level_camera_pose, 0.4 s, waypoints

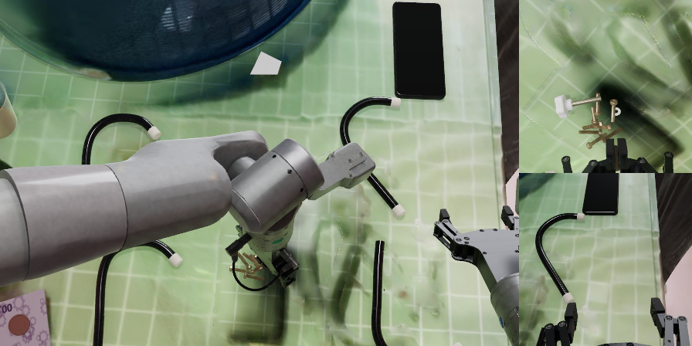R 267 850 298, -6 58 81, 100 2 6, 70. L 9 910 265, 0 100 2, 65 2 -76, 3. Camera 965, 0 92 39, 100 0 0
R567712325494558581600502506070 L502727316500600502565502424003

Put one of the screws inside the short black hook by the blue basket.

L475728342504599510554507416000
